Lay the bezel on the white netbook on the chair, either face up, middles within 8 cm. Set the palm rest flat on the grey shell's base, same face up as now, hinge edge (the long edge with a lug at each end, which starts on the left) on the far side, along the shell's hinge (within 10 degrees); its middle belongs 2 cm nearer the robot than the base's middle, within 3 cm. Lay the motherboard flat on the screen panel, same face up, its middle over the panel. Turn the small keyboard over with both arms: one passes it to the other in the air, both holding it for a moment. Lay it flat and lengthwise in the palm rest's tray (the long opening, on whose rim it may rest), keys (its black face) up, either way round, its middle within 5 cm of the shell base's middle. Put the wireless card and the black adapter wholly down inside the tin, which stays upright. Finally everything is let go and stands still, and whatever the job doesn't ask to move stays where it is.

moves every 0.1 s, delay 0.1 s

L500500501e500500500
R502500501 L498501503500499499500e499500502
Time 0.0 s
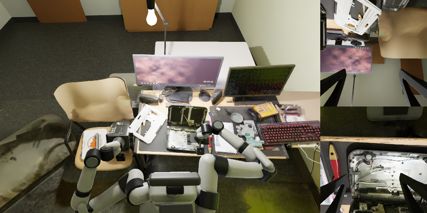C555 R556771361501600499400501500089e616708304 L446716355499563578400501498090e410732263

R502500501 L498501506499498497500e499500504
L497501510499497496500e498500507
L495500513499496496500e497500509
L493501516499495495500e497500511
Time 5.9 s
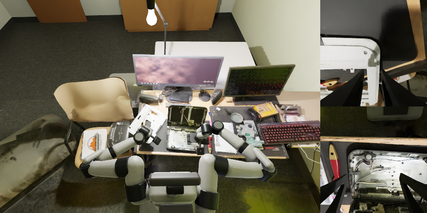C555 R556771361501600499400501500089e616708304 L468782376484598509450500413029e410719309

hold
hold
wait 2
L500504501
L501508503499501499500
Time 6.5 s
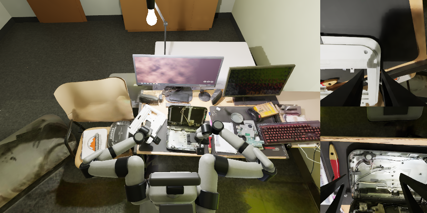C555 R556771361501600499400501500089e616708304 L467783377484598510451501413029e410719310

L500510503
L500511501e502489506
L500510500e503484507
L498504503
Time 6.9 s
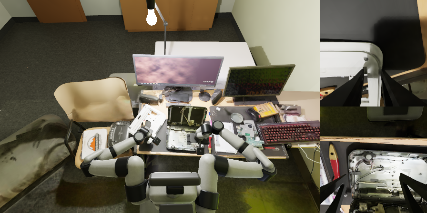C555 R556771361501600499400501500089e616708304 L467786378486599509450501413029e411719310

L500500500500500500500
L500500500
hold
hold
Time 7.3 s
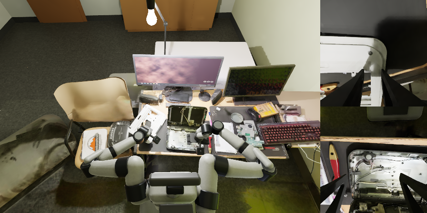C555 R556771361501600499400501500089e616708304 L467786379486599510451502413029e411720310

hold
L500499497
L500498496499502501500
L500500495
L499502495e500483503
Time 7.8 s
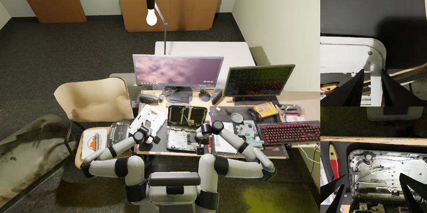C555 R556771361501600499400501500089e616708304 L467786378486599510450502413029e411719310

L500503496e501480505
L496501503
L496502504
L499504500
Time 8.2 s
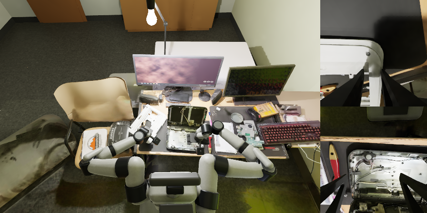C555 R556771361501600499400501500089e616708304 L467786378485598510449501414029e411714311

L499505500e503488505
L499506500e503486505
L500500500500500500500
L500500500
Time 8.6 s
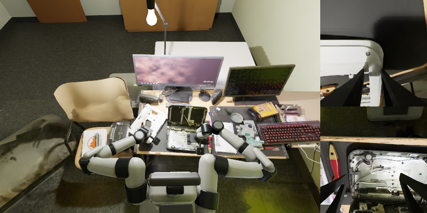C555 R556771361501600499400501500089e616708304 L467787378485598511448502414029e411711312

hold
hold
hold
hold
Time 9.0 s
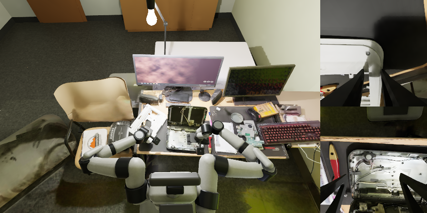C555 R556771361501600499400501500089e616708304 L467787378485598511448502414029e411711312

L499502498500500500494
L498502497500500500494
L499502496499500500485
L498502496499500501489
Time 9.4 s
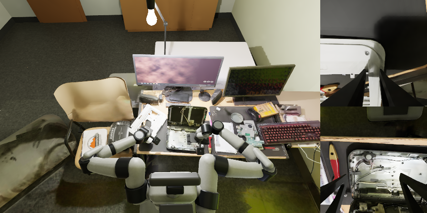C555 R556771361501600499400501500089e616708304 L467787379486598512448503414020e411711312

L499502496499500500494
L499502496499500500494
L498502496499500500494
L499498496499500500504
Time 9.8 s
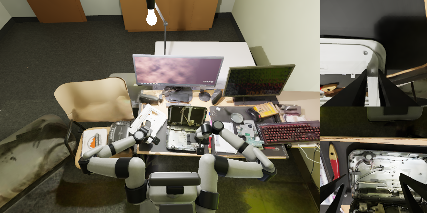C555 R556771361501600499400501500089e616708304 L467787378486598511448502414018e411710312

L500494497
L501486498e501481501
L500478499e501475500
L498477506
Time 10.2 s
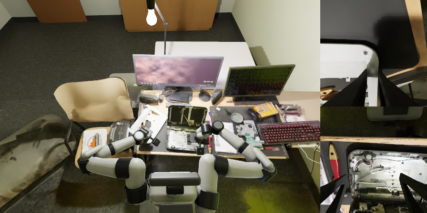C555 R556771361501600499400501500089e616708304 L467785374487599506448498414018e411707312

L498481509504500501500
L502490504
L502493504e502493501
L501494504e502493501
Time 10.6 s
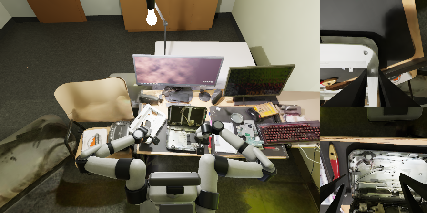C555 R556771361501600499400501500089e616708304 L467781375486599509448500414018e411703311

L500494506
L500495507
L501495506
L501496505
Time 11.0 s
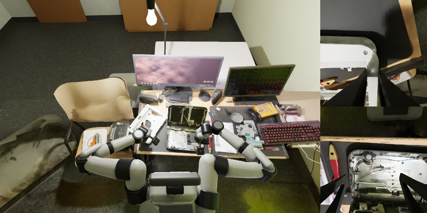C555 R556771361501600499400501500089e616708304 L466781375485599508448500414018e411702311

L500497504
L500498502
hold
hold
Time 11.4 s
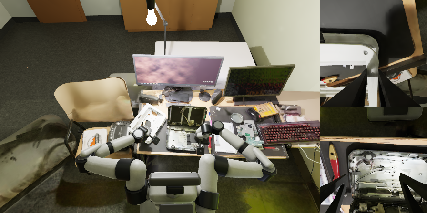C555 R556771361501600499400501500089e616708304 L466780376485598510448501414018e411701311

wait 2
L496497500500498500500
L492493499500497499500
L481483497500494499500
L473476494499492499500
L458478493500489500500e494464471
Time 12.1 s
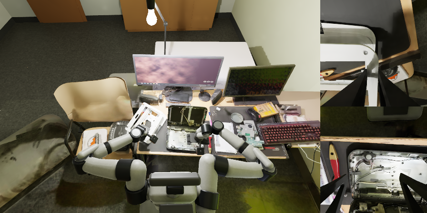C555 R556771361501600499400501500089e616708304 L462776375487599508454501411018e410697307

L447484491500487499500e495463466
L437495488499486499500
L431504489499485500500
L431511485498486499500
